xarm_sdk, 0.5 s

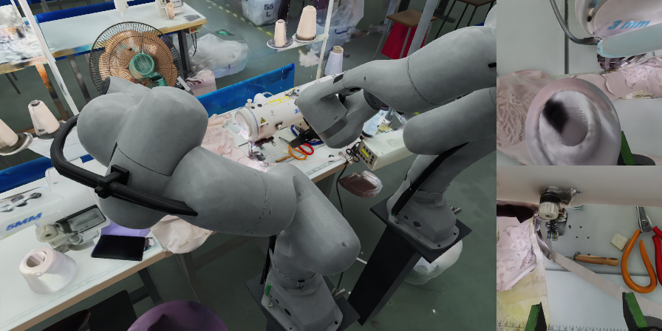R 359 -40 162, 60 12 -79, 19 -98 0, 63. L 564 244 206, 7 -72 -69, -100 -9 0, 48. Camera -270 553 877, 61 -37 -70, -53 -85 0
right.set_servo_cartesian([358.8, -40.0, 162.4, -179.9, -37.8, 10.7])
right.set_gripper_position(615)
left.set_servo_cartesian([563.8, 244.5, 206.0, 179.9, -46.2, -84.7])
left.set_gripper_position(470)

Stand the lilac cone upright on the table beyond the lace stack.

right.set_servo_cartesian([379.1, -125.0, 84.3, -180.1, -42.9, -6.3])
right.set_gripper_position(426)
left.set_servo_cartesian([713.6, 269.7, 180.0, 179.4, -45.7, -76.7])
left.set_gripper_position(84)
